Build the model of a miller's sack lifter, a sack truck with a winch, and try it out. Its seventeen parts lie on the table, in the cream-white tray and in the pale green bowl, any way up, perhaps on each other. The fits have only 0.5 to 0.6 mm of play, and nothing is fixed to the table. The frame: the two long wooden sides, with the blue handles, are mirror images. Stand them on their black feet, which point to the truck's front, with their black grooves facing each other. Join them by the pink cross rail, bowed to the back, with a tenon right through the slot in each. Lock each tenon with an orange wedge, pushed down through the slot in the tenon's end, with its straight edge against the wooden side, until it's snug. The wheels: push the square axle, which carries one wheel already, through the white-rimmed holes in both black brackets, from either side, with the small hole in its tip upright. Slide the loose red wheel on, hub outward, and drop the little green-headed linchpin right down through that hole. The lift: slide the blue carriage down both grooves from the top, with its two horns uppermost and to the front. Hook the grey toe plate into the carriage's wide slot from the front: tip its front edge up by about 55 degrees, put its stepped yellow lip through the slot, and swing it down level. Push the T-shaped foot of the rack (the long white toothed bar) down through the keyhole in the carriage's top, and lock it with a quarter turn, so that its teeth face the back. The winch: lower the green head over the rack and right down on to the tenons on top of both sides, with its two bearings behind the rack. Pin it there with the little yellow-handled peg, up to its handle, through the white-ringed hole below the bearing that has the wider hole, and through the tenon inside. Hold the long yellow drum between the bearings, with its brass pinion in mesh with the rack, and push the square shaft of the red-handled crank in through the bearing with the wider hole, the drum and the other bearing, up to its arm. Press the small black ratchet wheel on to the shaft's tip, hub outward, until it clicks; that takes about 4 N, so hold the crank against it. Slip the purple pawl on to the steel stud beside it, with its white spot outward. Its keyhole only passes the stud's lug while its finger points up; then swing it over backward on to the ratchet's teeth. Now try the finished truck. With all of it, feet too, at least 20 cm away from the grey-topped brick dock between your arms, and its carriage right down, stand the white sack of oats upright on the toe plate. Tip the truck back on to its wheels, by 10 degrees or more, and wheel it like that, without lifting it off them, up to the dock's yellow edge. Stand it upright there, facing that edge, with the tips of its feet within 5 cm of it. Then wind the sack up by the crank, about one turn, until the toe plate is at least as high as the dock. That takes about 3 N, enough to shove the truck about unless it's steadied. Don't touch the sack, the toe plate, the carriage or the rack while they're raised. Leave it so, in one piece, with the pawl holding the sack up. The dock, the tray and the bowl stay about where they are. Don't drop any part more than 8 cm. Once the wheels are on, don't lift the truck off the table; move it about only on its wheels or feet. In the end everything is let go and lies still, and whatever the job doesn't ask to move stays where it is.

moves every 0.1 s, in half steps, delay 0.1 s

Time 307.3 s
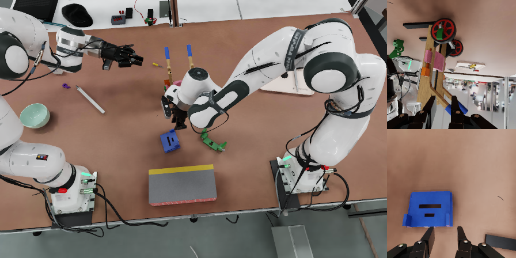C565 R476742366469595490468499595037e584608351 L437709435593534489507511599025e364609351

R492510501
R496506502
hold
hold
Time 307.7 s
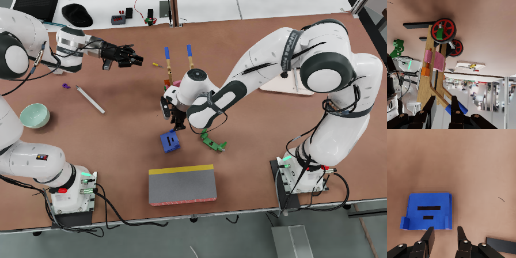C565 R475744366469595490468500595037e583610352 L437709435593534489507511599025e364609351

R502496500
R502496500
R502496498
R502496498
